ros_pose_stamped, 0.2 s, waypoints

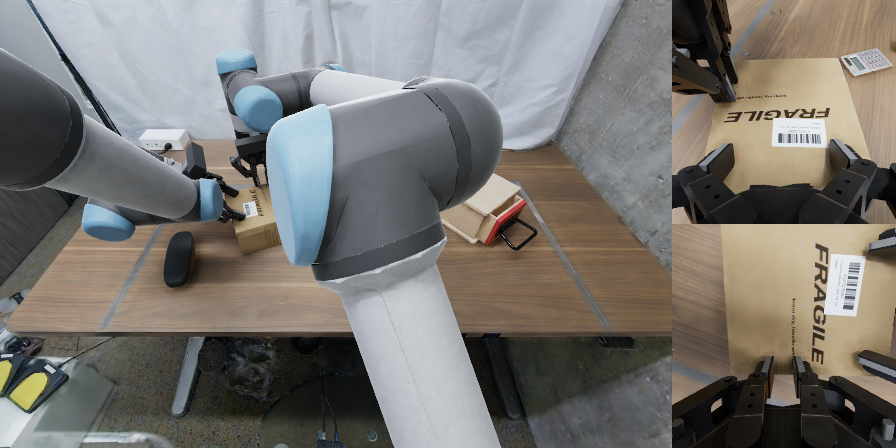R 661 214 111, -1 -1 -100, -38 92 0, 19. L 581 262 97, 25 -66 -70, -93 -36 0, 85. Camera 10 24 622, 69 0 -72, -1 -100 -1
right_pose: {position: {x: 0.6613, y: 0.2139, z: 0.1107}, orientation: {x: 0.194, y: -0.981, z: 0.003, w: 0.004}}
right_gripper: {position: 0.0190}
left_pose: {position: {x: 0.5813, y: 0.2619, z: 0.0965}, orientation: {x: 0.761, y: -0.522, z: 0.316, w: 0.218}}
left_gripper: {position: 0.0850}

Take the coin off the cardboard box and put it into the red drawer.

right_pose: {position: {x: 0.6606, y: 0.2255, z: 0.1125}, orientation: {x: 0.195, y: -0.981, z: 0.003, w: 0.003}}
left_gripper: {position: 0.0849}
